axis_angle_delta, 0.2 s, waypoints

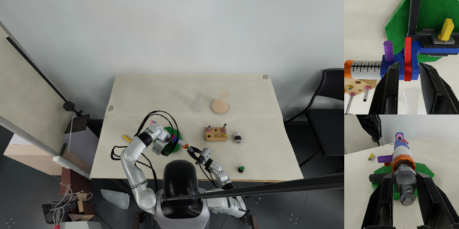R 274 -65 101, 64 76 3, 76 -64 -8, 23. L 312 51 137, 26 -14 -95, 62 78 6, 21. Camera -96 17 1053, 53 1 -85, -3 -100 -3

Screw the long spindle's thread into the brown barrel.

right position: 0.0 0.1 0.0; rotation: 0.63 0.77 0.04 36.2; gripper: 0.0
left position: 0.0 0.0 0.0; rotation: -0.85 -0.49 0.17 0.5; gripper: 2.3
